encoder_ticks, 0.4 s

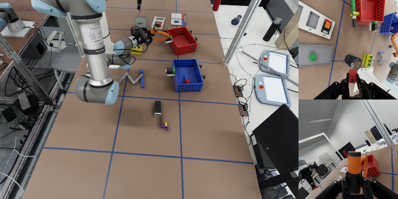R joints 9 -64 91 6 56 46, 374 -5 253, 65 75 -12, 57 -59 -57, 35. L joints -40 -68 -121 -156 -132 -91, 240 394 223, -8 -54 -84, 18 -84 52, 25. Camera 416 -1124 1014, -3 58 -82, 100 6 1
2147,1315,3083,2113,2682,2572,35,1592,1272,674,277,543,1016,25

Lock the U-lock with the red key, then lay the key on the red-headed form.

2198,1384,3028,2107,2842,2133,0,1504,995,799,-70,335,521,0
